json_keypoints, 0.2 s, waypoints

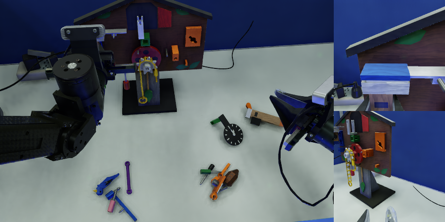R 368 -239 187, 77 63 9, 63 -77 0, 16. L 499 127 238, 100 0 -1, 0 -100 -1, 20. Camera -43 22 618, 68 -6 -73, -9 -100 0
{"right": {"points": [275.9, -315.3, 176.9, 357.0, -225.7, 187.3, 379.6, -253.2, 187.5]}, "left": {"points": [379.5, 127.2, 239.5, 499.5, 107.2, 238.4, 499.5, 146.8, 238.6]}}

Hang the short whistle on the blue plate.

{"right": {"points": [275.9, -315.3, 176.9, 357.4, -226.1, 187.3, 379.3, -252.8, 187.5]}, "left": {"points": [380.4, 127.7, 240.1, 500.3, 116.9, 239.5, 500.5, 136.9, 239.6]}}
